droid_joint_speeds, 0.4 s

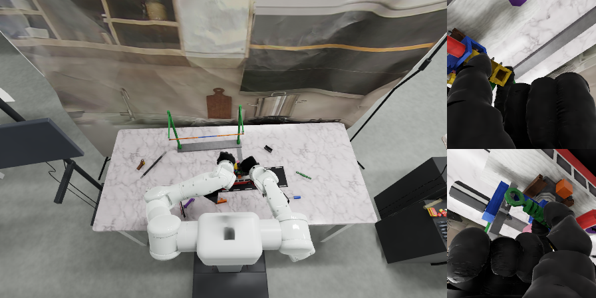R joints -92 -71 72 -122 -81 -12 49, 414 -85 164, -6 36 -93, -99 -12 2, 11, tips 9 -152 192, -4 -158 183, -12 -132 120, 20 -127 119, 24 -145 107. L joints 44 -66 -18 -111 82 38 -73, 439 -8 184, 3 -19 -98, 99 15 0, 16, tips -7 144 206, -4 163 190, -15 134 118, 3 130 110, 11 131 104. Camera -185 2 1382, 52 1 -85, -2 -100 -2

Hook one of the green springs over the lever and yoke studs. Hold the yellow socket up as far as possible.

[0.00, 0.00, 0.00, 0.00, 0.00, 0.00, 0.01, 1.00, 0.000, 0.000, 0.000, 0.000, 0.000, 0.000, 0.000, 0.000, 0.000, 0.000, 0.000, 0.000, 0.000, 0.000, 0.000, 0.00, 0.00, 0.00, 0.00, 0.00, 0.00, 0.00, 0.89, 0.000, 0.000, 0.000, 0.000, 0.000, 0.000, 0.000, 0.000, 0.000, 0.000, 0.000, 0.000, 0.000, 0.000, 0.000]
